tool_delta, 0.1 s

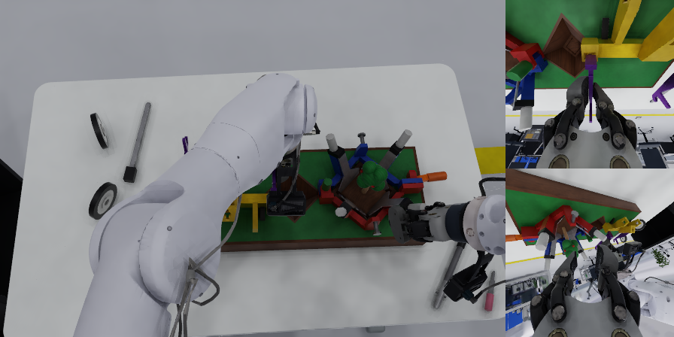R 248 803 251, -50 82 27, -83 -37 -43, 30. L 40 899 383, 0 100 1, -100 0 -1, 6. Camera 1019, 0 92 39, 100 0 0

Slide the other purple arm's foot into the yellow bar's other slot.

R500500500500500500501 L500499504500500500494
